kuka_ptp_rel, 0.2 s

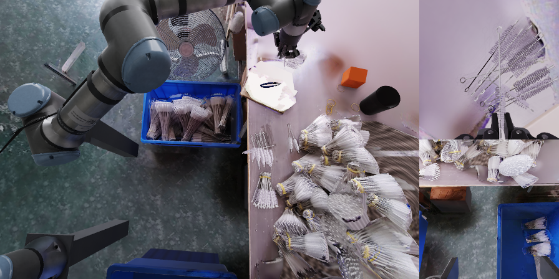R joints -71 -53 -112 -79 82 16, 371 -301 1079, 45 1 -89, 2 -100 0, 87. L joints -61 -149 -43 -73 91 -6, 824 553 713, 7 4 -100, 57 -82 0, 10. Camera 555 6 1493, -1 23 -97, 100 4 0

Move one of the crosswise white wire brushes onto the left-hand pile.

R: GRIP(87.6)
L: PTP_REL {A1 0.08, A2 -0.32, A3 0.19, A4 0.02, A5 -0.31, A6 0.05}
L: GRIP(23.6)
